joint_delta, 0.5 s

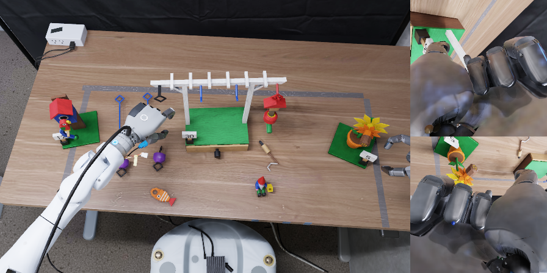R joints -103 -48 57 -115 5 10 45, 399 -424 279, 12 52 -85, -95 30 5, 52, tips -51 -134 238, -48 -195 237, -20 -146 137, 1 -146 132, 19 -154 122. L joints 65 55 11 -119 54 -4 -10, 532 169 158, 40 -20 -89, 87 -24 44, 34, tips -36 148 233, -34 190 234, -8 146 136, 12 148 130, 31 153 121. Camera 26 25 1133, 43 2 -90, 5 -100 0

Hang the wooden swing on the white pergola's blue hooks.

R499499500500500500500502 L515515431558353489431502t500500500i500500500m500500500r500500500
